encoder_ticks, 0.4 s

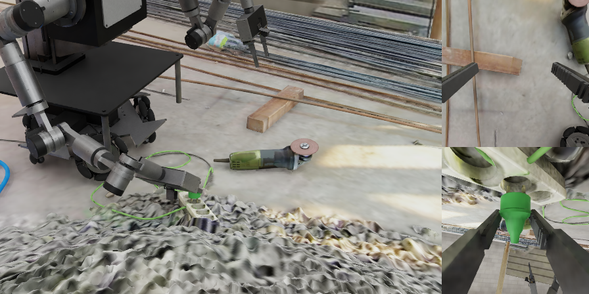R joints 117 -83 -67 -63 44 95 73, 437 -243 142, 21 71 -67, -98 14 -16, 34. L joints -108 -83 107 -132 -8 132 -22, 394 408 291, 29 2 -96, 0 -100 -2, 92. Camera 1131 -1606 1196, -35 78 -51, 91 41 0
3382,1109,1283,1337,2544,3134,2884,34,815,1098,3263,542,1963,3552,1802,92

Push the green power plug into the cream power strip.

3384,1111,1283,1352,2540,3127,2881,0,815,1098,3263,542,1963,3552,1802,92
